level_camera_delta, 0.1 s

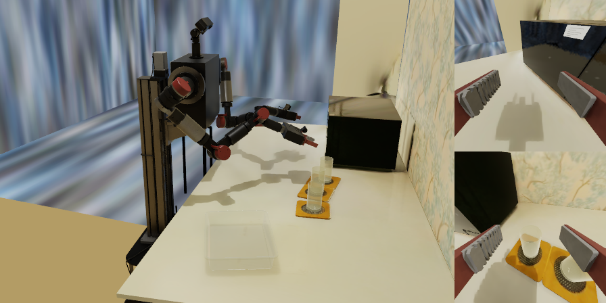R 411 681 1995, 92 40 2, 2 0 -100, 70. L 360 642 2323, 68 31 66, 69 1 -72, 70. Base. Head 0 48. Camera 890, 0 34 94, 100 0 0

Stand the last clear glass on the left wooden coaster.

R494477500500500500500 L500500500500500500501 B500500500 E500500
